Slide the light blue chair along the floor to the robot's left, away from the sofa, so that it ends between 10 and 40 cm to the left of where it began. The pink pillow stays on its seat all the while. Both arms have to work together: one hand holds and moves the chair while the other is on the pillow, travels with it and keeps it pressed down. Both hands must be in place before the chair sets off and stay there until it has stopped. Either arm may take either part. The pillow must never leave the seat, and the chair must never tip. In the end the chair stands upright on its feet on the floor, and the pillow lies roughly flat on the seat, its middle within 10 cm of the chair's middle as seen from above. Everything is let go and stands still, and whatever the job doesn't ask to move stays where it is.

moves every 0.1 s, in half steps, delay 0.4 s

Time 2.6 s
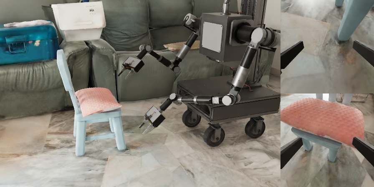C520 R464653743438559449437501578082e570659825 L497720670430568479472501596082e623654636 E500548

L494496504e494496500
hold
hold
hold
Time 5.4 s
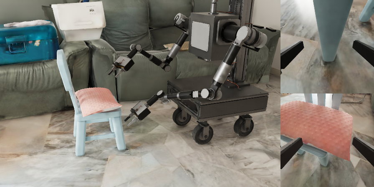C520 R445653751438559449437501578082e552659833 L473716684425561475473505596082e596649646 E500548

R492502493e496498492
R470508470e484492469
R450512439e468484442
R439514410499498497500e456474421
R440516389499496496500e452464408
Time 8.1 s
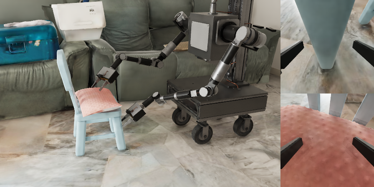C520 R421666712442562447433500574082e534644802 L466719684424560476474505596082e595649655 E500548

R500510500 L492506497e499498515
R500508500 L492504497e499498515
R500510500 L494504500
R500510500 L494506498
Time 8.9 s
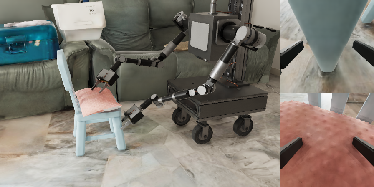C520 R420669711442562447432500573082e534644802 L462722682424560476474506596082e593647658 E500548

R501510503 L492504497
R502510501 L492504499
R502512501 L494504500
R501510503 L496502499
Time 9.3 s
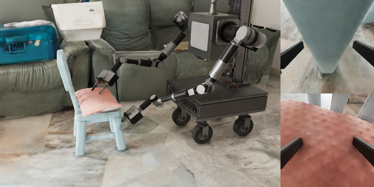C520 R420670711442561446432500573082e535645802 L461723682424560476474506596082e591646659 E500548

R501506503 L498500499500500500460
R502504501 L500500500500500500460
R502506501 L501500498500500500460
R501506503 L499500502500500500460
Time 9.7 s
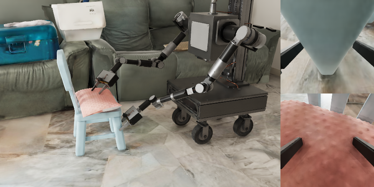C520 R420671711441560446432500573082e535645802 L460723681424560476474506596082e590645659 E500548

R502504501 L500500500500500500460
R502504501
R501506503
R502504501
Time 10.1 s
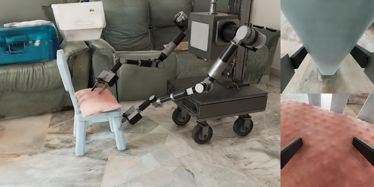C520 R420671711441560446432500573082e535645802 L460723681424560476474506596058e590645659 E500548

R502504501
R502504501
R502504501
R502506501
R502506501
R501504503
R501504503
R502504501
R502504501
R502506501
R503506499 L501500496
R503504497 L503500491
R507504488 L506500483
R509504480 L509500476
R510504478 L510500472
R510506478 L510500472
R510504478 L510500472
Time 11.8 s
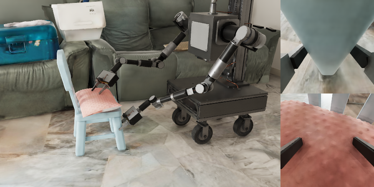C520 R420671710441560446432500573082e535645802 L460723680424560476474506597058e590645658 E500548

R512504479 L510502472
R512504479 L510502472
R509504480 L509500474
R510504478 L510500472
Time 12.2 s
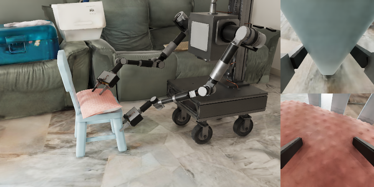C520 R422671705441560446432500574082e536644799 L462723675424560477475506597058e594648653 E500548

R511504476 L508500471
R512504477e493494495 L511502470
R512504477e492494499 L511502470
R511506476 L511500470
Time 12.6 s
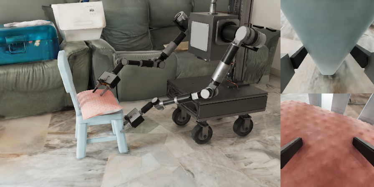C520 R424671701441560446432500573082e536643797 L464723671424560477476506597058e597650649 E500548

R511506474 L511500470
R511504474 L511502470
R510504478 L509502474
R512504479 L507500473
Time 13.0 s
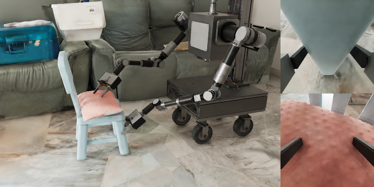C520 R426671696441560446432500573082e536642795 L466723665424560478476506597058e600652644 E500548

R512506477 L509502469
R511504474e489492496 L511500470
R511504474e486490497 L511502468
R511506476 L511502470e519508490
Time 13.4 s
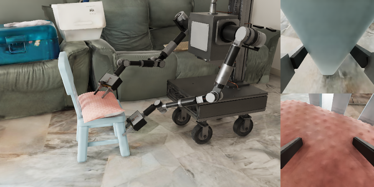C520 R428671691441560446432500573082e536640793 L468723661423560478476505597058e603653640 E500548

R513506475 L511500470e518508491
R513504475 L511502470
R510504478 L510502472
R509504482e488492498 L509500475
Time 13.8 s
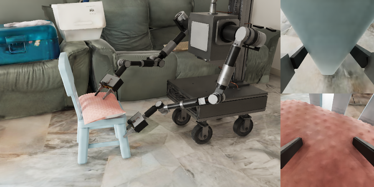C520 R430671685441560446432500573082e535638790 L470723654423560478476506597057e606654636 E500548

R510504482e487492500 L509500475
R507504486 L508502477
R507506486 L507502481
R507506487 L506500483
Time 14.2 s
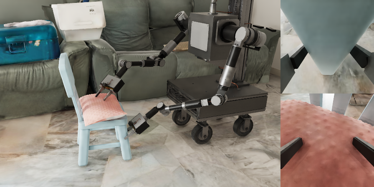C520 R432671680441560446432500573082e535637788 L471723649423560478476506597058e609655633 E500548

R507504487 L504500482
R506504489 L504502482
R505504491e489494502 L505500485
R507504492e488494504 L505500487
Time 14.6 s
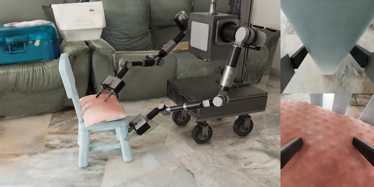C520 R433671677441560446432500573082e534635787 L473723646423560478476506597057e610655631 E500548

R505504493 L505502487
R504506495 L504500489
R505506493 L504500489
R505504493 L504502489
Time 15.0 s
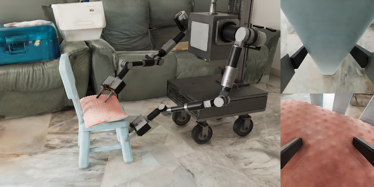C520 R434671674441560446432499573082e533634786 L473723644423560478476506597057e611655629 E500548

R505504493 L503500486
R505504493 L503500486
R505506493 L504500489
R505504493e489494502 L504502489
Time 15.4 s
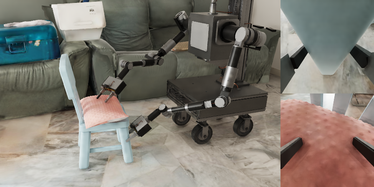C520 R435671673441560446432499573082e532633785 L474723642423560478476506597057e612655628 E500548

R505506493e489494502 L505502487
R503506497 L504500489
R503504499 L503500492
R502504501 L501500496
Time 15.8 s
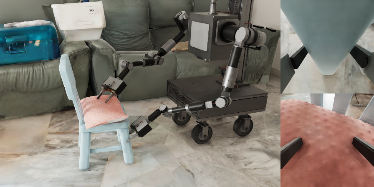C520 R436671671441560446432499573082e532632784 L475723640423560478476506597057e613655626 E500548

R501506503
R501506503
R501504503
R501504503
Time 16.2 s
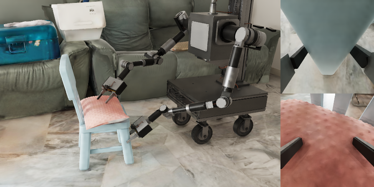C520 R436671670441560446432499573082e531632784 L475723639423560478476506597057e614655626 E500548

R501506503
R501506503
R501504503
R501506503
R502506501
R502504501
R501504503
R501506503
R501506503 L500500500500500500525
R501506503 L500500500500500500525
R501506503 L499500497498502499515
R501504503
R501504503
R502506501
R501494503 L509494503
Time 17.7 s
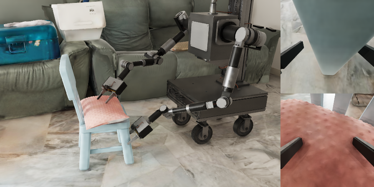C520 R436671670441560446432499573082e531632784 L475723637424560476474504596082e614655625 E500548

R501482503 L519486507
R503478503 L523484508
R503474503 L521484507
R505474504 L521486506
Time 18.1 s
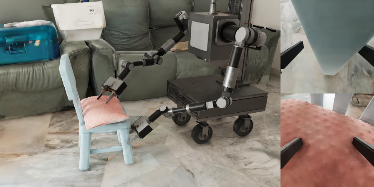C520 R436671670441560446432499573082e531632784 L475723637424560476474505596082e614655625 E500548

R505474504 L523486508
R506474506 L523486508
R507474509 L521484507
R511478510e492506516 L521484506
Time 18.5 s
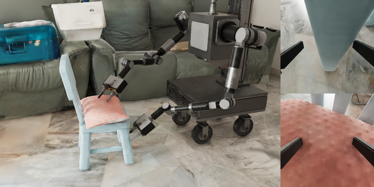C520 R438667671442562447432500573082e531632785 L480718639423560476474505596082e619656623 E500548

R513480511e491506518 L523484506
R506488508 L513492505
R499494502 L504500501e506504508
hold
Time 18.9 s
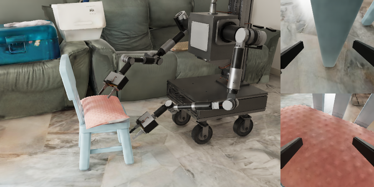C520 R440662673442562447432500574082e531633786 L484715640423560476474505596082e622657622 E500548

hold
hold
hold
hold
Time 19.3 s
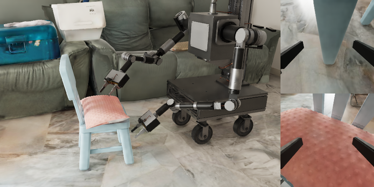C520 R440660674442562447432500573082e530634788 L486714641424560476474505596082e624658621 E500548

hold
hold
hold
hold
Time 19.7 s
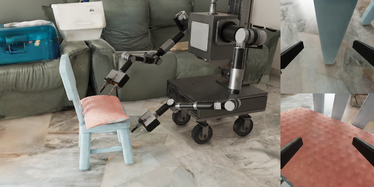C520 R440660674442562447432500573082e530634788 L486714641424560476474505596082e625658622 E500548

hold
hold
hold
hold
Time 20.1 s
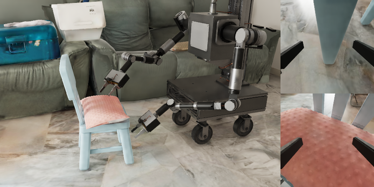C520 R440660674442562447432500573082e530634788 L486714641424560476474505597082e625658622 E500548

hold
hold
hold
hold
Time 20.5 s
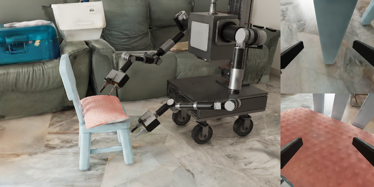C520 R440660674442562447432500573082e530634788 L486714641424560476474505597082e625658622 E500548

done
